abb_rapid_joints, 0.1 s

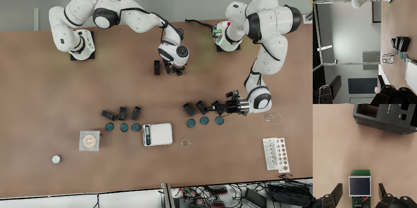R joints 101 48 -31 -93 31 133 135, 180 134 24, 0 0 -100, -98 -22 0, 70. L joints -29 20 30 -130 -95 83 -124, 498 259 288, 3 -100 0, 0 0 -100, 68. Camera 584 -39 1525, -11 1 -99, 7 100 0
T_ROB_R: MoveAbsJ [100.5,48.4,-31.4,-93.2,31.5,132.6,134.6], vmax, fine, tool0;
T_ROB_R: g_MoveTo 69.9;
T_ROB_L: MoveAbsJ [-28.8,19.5,30.2,-130.3,-94.6,82.8,-123.9], vmax, fine, tool0;
T_ROB_L: g_MoveTo 68.1;

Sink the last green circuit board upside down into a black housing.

T_ROB_R: MoveAbsJ [100.6,48.2,-31.4,-93.5,31.4,132.5,134.6], vmax, fine, tool0;
T_ROB_R: g_MoveTo 69.7;
T_ROB_L: g_MoveTo 68.8;
